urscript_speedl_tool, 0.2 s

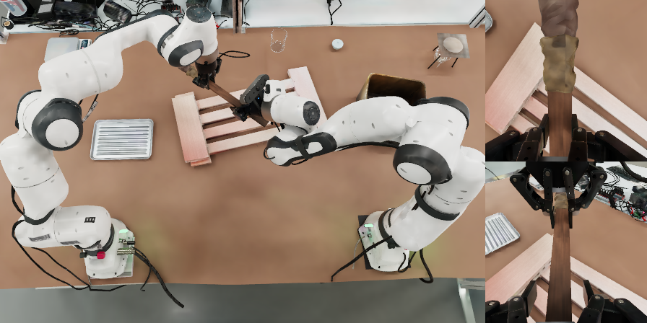R -20 1066 594, -61 64 46, 60 1 80, 61. L -128 1065 675, 0 100 -1, 61 1 79, 28. Camera 1294, 0 95 32, 100 0 0

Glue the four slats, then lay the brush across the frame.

speedl(in_tool([-0.002, -0.001, 0.028, 0.00, 0.00, 0.00]), a=5) # right
rq_move(78) # right
speedl(in_tool([0.000, 0.000, 0.000, 0.00, 0.00, 0.00]), a=5) # left
rq_move(255) # left
